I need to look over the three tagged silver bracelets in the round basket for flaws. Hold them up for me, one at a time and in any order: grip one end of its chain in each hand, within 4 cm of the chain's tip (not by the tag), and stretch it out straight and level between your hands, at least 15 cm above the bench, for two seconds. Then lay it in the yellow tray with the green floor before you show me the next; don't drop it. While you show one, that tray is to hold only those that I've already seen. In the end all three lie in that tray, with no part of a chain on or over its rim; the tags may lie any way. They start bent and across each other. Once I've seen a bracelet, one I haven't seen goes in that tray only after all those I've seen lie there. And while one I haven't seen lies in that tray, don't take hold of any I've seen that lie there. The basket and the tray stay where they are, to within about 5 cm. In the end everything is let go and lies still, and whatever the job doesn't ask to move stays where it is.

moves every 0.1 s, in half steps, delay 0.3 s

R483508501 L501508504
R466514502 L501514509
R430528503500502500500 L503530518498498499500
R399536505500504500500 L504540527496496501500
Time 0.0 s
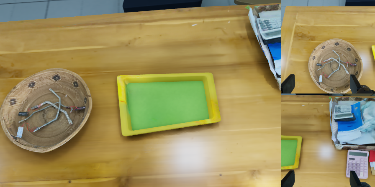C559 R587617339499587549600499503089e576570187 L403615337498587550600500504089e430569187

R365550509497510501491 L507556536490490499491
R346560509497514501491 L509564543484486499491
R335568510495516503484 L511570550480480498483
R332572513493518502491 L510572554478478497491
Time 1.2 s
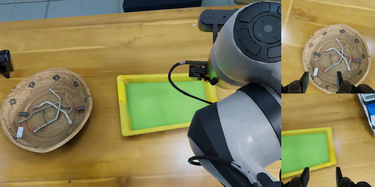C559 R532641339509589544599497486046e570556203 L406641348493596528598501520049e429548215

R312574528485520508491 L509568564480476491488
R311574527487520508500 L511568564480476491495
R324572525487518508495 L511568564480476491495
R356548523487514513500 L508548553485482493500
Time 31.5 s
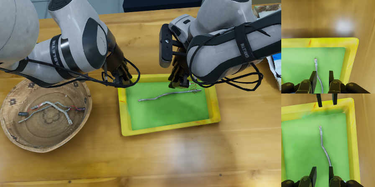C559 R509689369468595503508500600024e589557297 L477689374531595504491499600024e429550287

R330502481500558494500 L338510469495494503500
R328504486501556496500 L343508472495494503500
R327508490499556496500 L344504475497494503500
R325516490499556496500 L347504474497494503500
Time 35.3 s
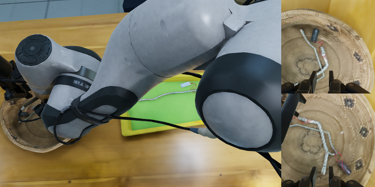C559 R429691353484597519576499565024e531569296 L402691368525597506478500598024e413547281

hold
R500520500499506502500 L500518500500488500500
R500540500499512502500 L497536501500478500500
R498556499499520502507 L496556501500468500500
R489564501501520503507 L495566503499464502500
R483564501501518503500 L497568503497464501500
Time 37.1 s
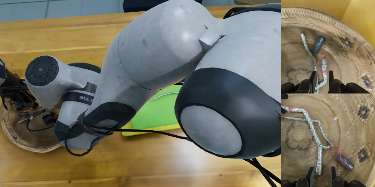C559 R432705351489597520584498554031e527574297 L401705367524597510459501591024e411552290

R474516510 L496512513
R478516510 L496512511
R483512507 L498508508
R490506505 L499506504
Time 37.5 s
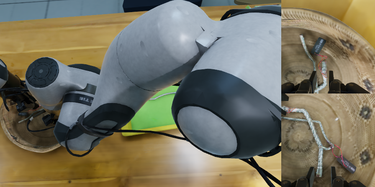C559 R431706352488597521584499554031e526575297 L401707367523597510458501591024e410553291

R497500503
R500496500
R503496499
R505496497 L501496498
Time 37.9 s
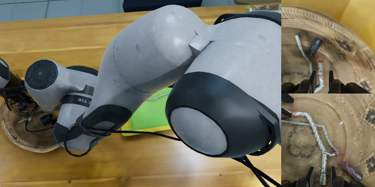C559 R429709353487597521584500554031e524578298 L401708368523597510457500590024e410554292

R505496497 L501496498
R505496497 L501496498
R505496497 L501496498
R505496497 L501496498
R505496497 L499496497
R505496497 L499496497
R505496497
R505496497
R506498496 L501496498
R506498496 L503496499
R506500496
R505500497
hold
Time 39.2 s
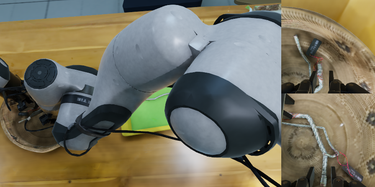C559 R428708353486597521584500554031e524578298 L400708368523597511457500590024e410554293

L501500496
L501500496
L501500496
L501500496
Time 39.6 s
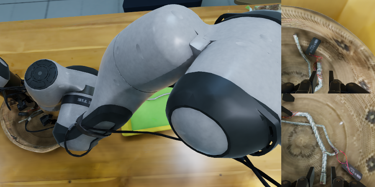C559 R429708353487597521584500554031e524577298 L400708368523597511457500590024e410554292

R499502502 L502502494
R498504499 L502504492
R498508499 L502508494
R498512499 L501510496
R497514501 L500512500
R496516501 L499514502
R494516500 L499514504
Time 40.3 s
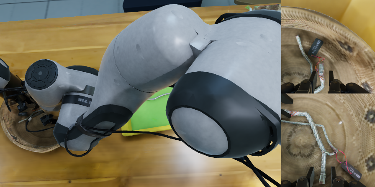C559 R429708353487597521584499554031e524577298 L401708367523597510457500590024e410554292

R493516502 L498516506
R491518501 L496516505
R489518501 L496518505
R489518501 L496520507
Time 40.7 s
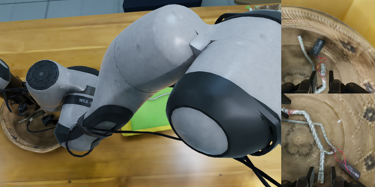C559 R430709353487597521584499554031e524577298 L401709367523597510457501590024e410554292

R487518500 L496520507
R487518502 L496520507
R487516502 L495518509
R487516502 L495518509
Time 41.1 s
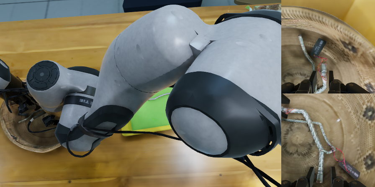C559 R431709353488597521584499554031e524577298 L401709367523597510457501590024e410554292

R487514502 L495516509
R487514502 L495516509
R487514502 L495514509
R489512503 L495512509
R491512503 L498510508
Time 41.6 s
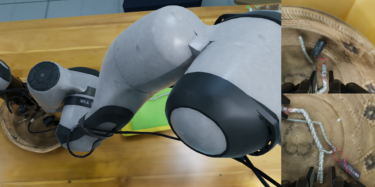C559 R430710353487597521584499554031e524578298 L401710366523597510457501590024e410554293

R493510502 L498508508
R495510503 L498508508
R497510501 L498508508
R497510501 L498508508
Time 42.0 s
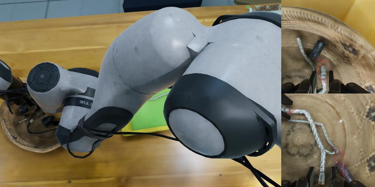C559 R429710353487597522584499554031e524578298 L401710367523597511457500590024e409555293

R499510502500500500469 L498508508500500500476
R500510500500500500469 L498508508500500500476
R500510500498500499473 L496508505500500500478
R499508496498500499483 L494510506500500500488
